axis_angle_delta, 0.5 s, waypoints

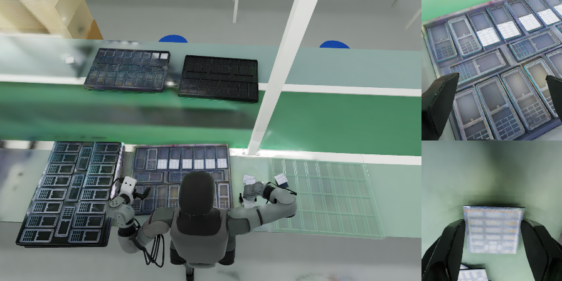R 161 -207 15, 1 -4 -100, -4 100 -4, 46. L 154 283 168, 76 -29 -59, -35 -94 0, 82. Camera -168 -34 1167, 50 2 -87, 7 -100 2

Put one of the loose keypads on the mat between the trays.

right position: -0.1 0.1 0.0; rotation: -0.62 -0.62 -0.48 0.5; gripper: 5.8
left position: 0.0 0.0 0.0; rotation: 0.97 -0.09 0.22 0.1
